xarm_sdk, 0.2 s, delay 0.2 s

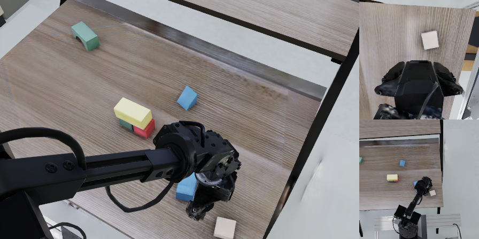R 220 -100 48, 0 0 -100, -100 -6 0, 55. Camera 25 -164 592, 47 26 -85, 49 -87 0
arm.set_servo_cartesian([220.4, -100.2, 47.7, 179.9, -0.2, -86.8])
arm.set_gripper_position(835)

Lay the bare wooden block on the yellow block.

arm.set_servo_cartesian([217.4, -109.9, 50.1, 179.8, -0.1, -84.8])
arm.set_gripper_position(850)
